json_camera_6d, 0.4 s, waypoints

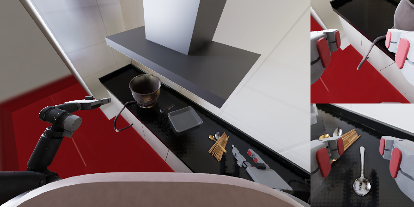R 626 341 764, 12 -35 93, 99 9 -9, 86. L -416 -26 819, -1 -16 99, 100 3 2, 106. Base. Camera 895, -1 -64 -77
{"right": {"position": [0.626, 0.341, 0.764], "rotation": [0.052, -0.934, -0.355, 0.992, 0.090, -0.092], "gripper": 0.086}, "left": {"position": [-0.416, -0.026, 0.819], "rotation": [0.027, -0.987, -0.157, 1.000, 0.025, 0.017], "gripper": 0.106}, "base": [0.000, 0.000, 0.000]}

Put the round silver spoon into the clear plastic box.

{"right": {"position": [0.626, 0.345, 0.762], "rotation": [0.061, -0.937, -0.345, 0.989, 0.103, -0.105], "gripper": 0.085}, "left": {"position": [-0.416, -0.027, 0.819], "rotation": [0.026, -0.987, -0.159, 1.000, 0.024, 0.017], "gripper": 0.106}, "base": [0.000, 0.000, 0.000]}
